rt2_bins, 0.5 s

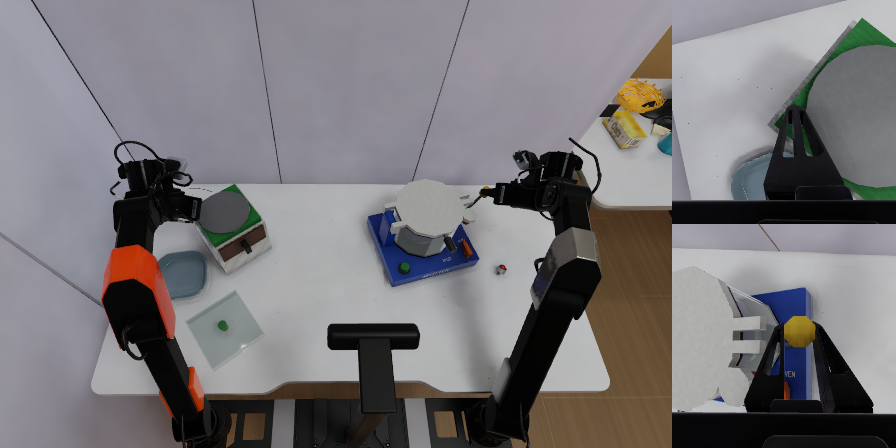R 498 -353 170, 60 46 -65, 24 -89 -39, 22. L 457 371 182, 64 -16 -75, -24 -97 0, 0. Camera -81 49 943, 53 -2 -85, -1 -100 2

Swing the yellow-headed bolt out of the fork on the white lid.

0 130 118 123 150 134 128 255 128 128 128 127 129 128 255
